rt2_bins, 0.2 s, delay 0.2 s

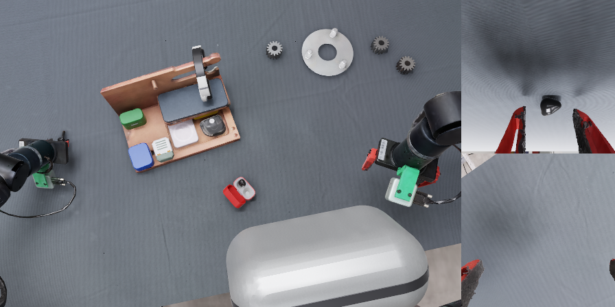R 256 -263 204, -16 9 -98, 52 86 0, 98. L 531 443 24, 48 -14 -87, 29 96 1, 34. Camera 165 84 1024, 24 -5 -97, -21 -98 0

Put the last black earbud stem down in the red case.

0 128 128 128 128 128 128 0 129 128 125 128 128 128 166
